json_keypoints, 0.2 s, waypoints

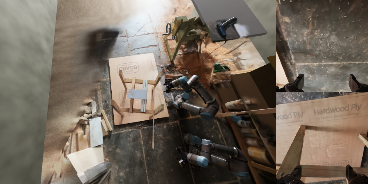R 367 -389 429, 50 -3 -87, 8 100 1, 88. L 369 364 414, 46 -1 -89, 1 100 -1, 88. Camera 745 5 1651, -3 -30 -95, -99 10 0
{"right": {"points": [307.5, -385.5, 533.4, 362.9, -443.1, 428.9, 371.6, -335.8, 429.9]}, "left": {"points": [314.3, 365.6, 521.0, 369.4, 418.1, 413.8, 368.8, 310.6, 414.7]}}

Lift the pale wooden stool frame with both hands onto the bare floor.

{"right": {"points": [280.4, -481.8, 556.9, 325.1, -557.7, 459.2, 365.5, -458.0, 459.6]}}
